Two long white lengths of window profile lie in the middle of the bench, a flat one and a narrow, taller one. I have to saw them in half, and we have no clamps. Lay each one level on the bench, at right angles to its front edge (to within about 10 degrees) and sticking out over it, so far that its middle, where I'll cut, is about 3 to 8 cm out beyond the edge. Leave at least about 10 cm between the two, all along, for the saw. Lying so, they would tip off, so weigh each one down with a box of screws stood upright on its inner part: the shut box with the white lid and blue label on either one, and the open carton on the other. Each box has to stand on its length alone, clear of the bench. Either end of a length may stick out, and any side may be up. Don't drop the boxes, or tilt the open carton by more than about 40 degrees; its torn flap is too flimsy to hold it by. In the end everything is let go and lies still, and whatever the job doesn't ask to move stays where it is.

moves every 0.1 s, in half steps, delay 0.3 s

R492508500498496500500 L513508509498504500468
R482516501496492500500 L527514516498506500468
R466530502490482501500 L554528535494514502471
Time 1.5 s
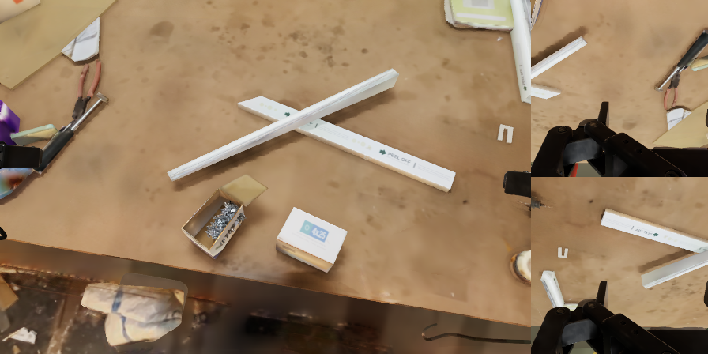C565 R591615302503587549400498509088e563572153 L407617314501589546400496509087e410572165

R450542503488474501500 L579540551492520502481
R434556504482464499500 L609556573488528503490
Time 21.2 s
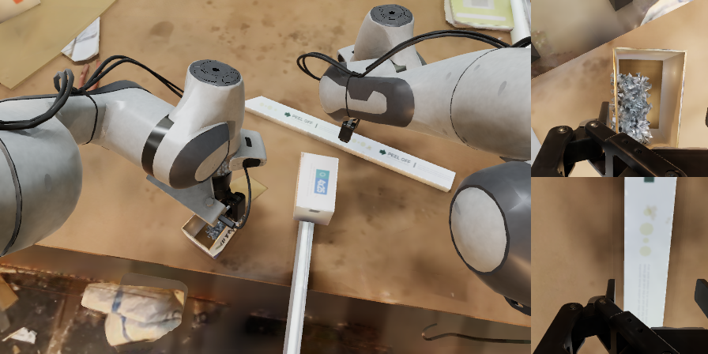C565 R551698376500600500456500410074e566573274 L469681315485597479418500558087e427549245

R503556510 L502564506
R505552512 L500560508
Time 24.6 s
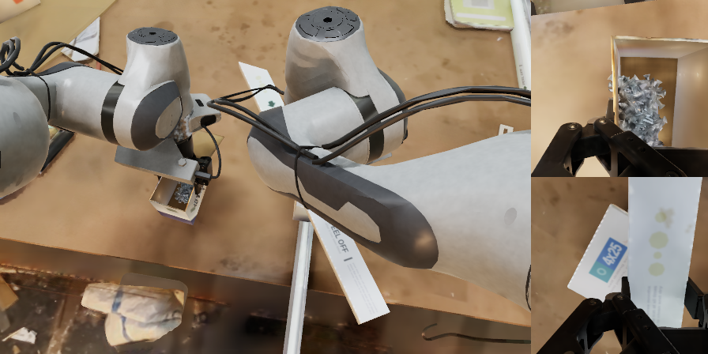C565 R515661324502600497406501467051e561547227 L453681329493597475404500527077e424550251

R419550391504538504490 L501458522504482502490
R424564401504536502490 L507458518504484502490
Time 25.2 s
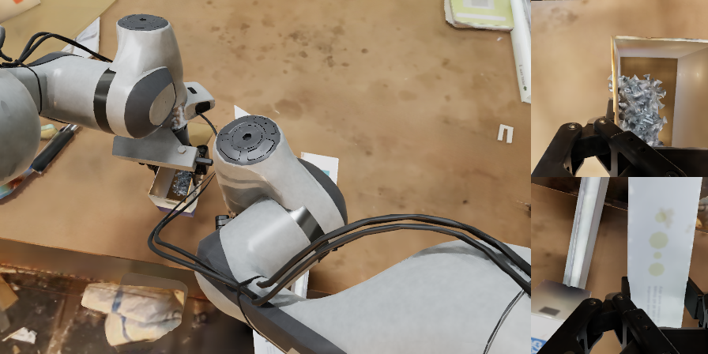C565 R494673297502600499400502491051e559546220 L452678331495597475402500518077e423550252

R438624434500526500490 L552470501504490502490
R440614444500522500490 L568482496504492502490
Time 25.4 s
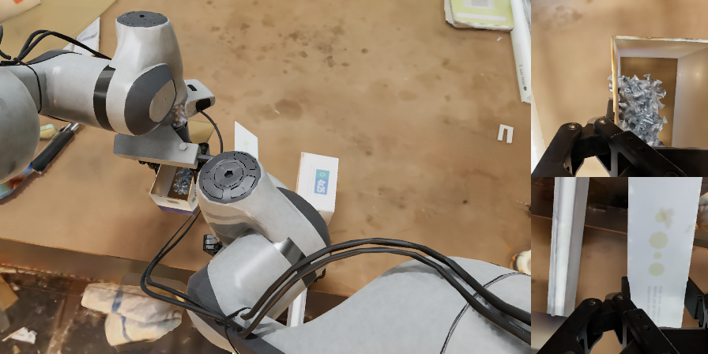C565 R489681290501600499400501499051e556547223 L453677332496597474401500516077e423550252

R443604449500520502490 L578494495504494500490
R448580461500516502490 L586514497504494500490
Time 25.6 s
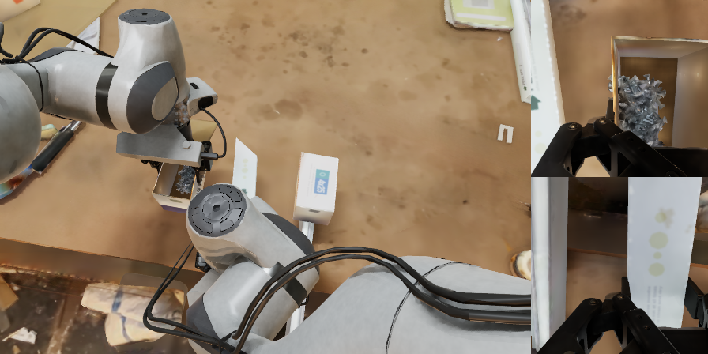C565 R485690284501600500400501505051e553548228 L454676332496597474401500515077e424550251

R452558473500512502490 L592532500504494500490
R457534489502510502490 L593548506504494500490
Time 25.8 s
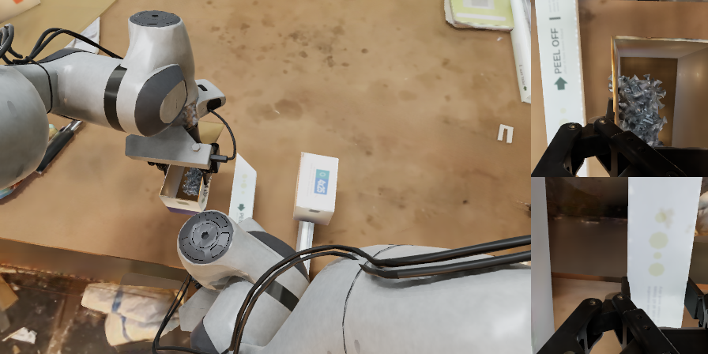C565 R481699279501600500400501509051e549551235 L459676330496597474401500514077e425550251

R462518498502508500490 L593556508504494500490
R470506506504506500490 L579548513506494500490
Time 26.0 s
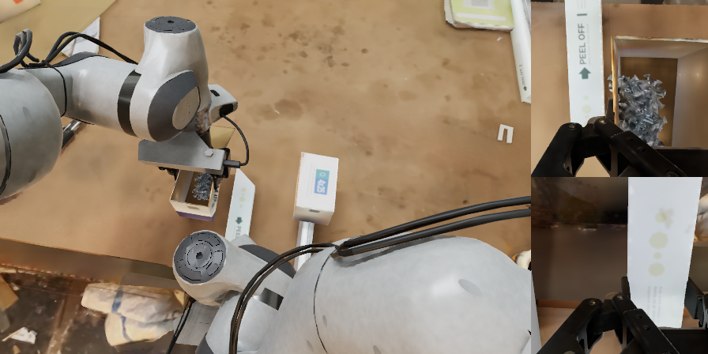C565 R478706275501600499401501512051e545554240 L464678328496596474401500515077e426551252

R478502507 L565536516506494500490
R484500507 L543514521506494500490
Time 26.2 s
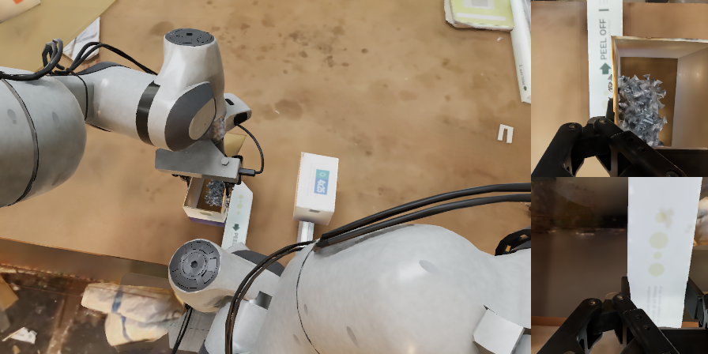C565 R476709273500600498401501513051e543556243 L470682326496596474401500515077e428552254

R488498507 L528498524506494500490
R490498507 L520486525506492500490
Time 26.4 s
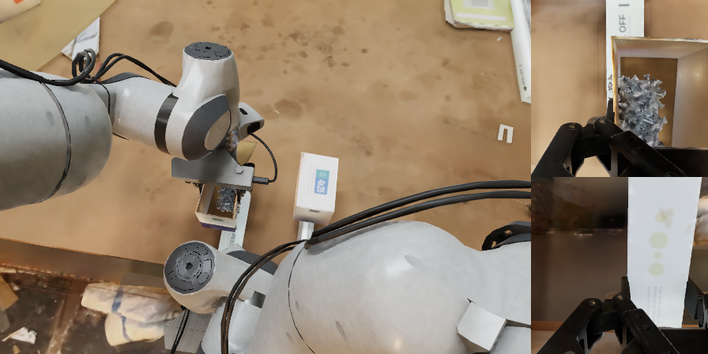C565 R474710273500600498401500514051e542556244 L475688325496596473401500515077e431554258

R492496504 L517482523506492500490
R492496504 L515480521506492500490
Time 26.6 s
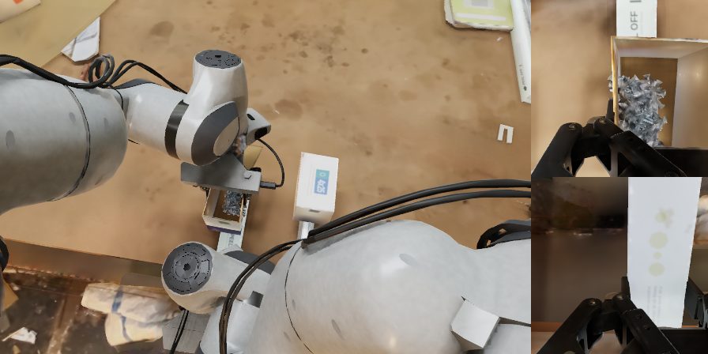C565 R474710273500600499401500514051e541557244 L477690325495596473401500516077e432555260

R492496504 L513482519506494500490
R494496504 L513484515506496500490
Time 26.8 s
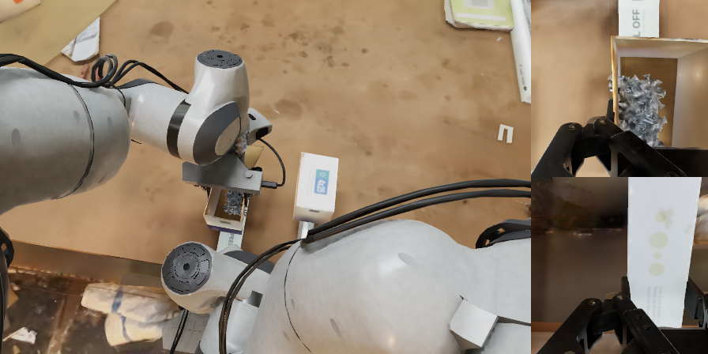C565 R473710273500600499401500514051e541557244 L478691325495596473401500516077e433555260

R498498504 L509490509
L504494504
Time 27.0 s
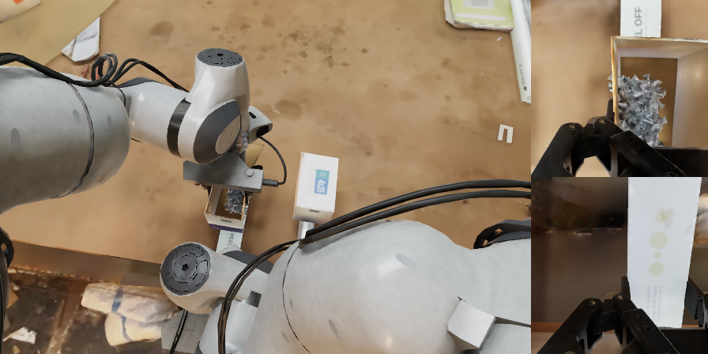C565 R473710273500600499401500515051e541557244 L478690326496596474401500514077e433555260

hold
L496498500
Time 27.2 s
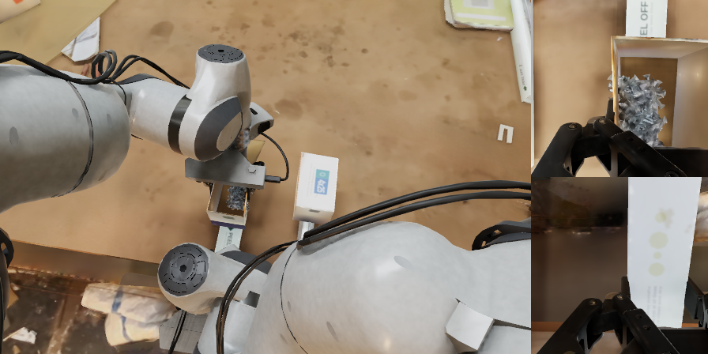C565 R472710274500600500401500515051e541557244 L479689328496597475401500513077e433555260

L494498500
L494498498
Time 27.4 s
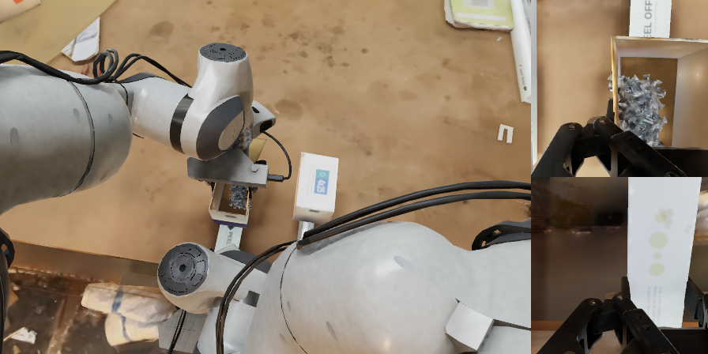C565 R472710274500600500401500516051e540557244 L480689328497597475401500513077e433555260

L496498498
L498498496
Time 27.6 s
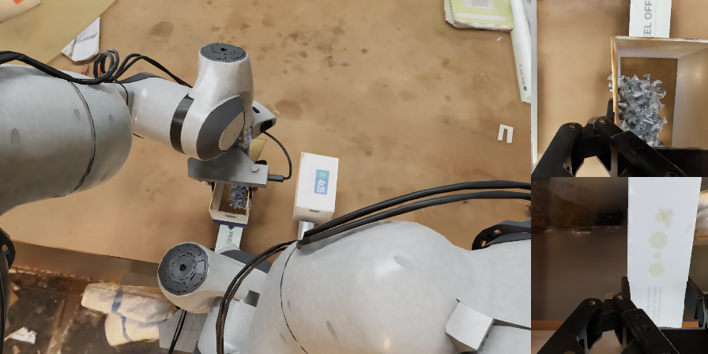C565 R472710274500600500401500516051e540557244 L480689328496597476401500513077e433555260

L498498496
L498500496
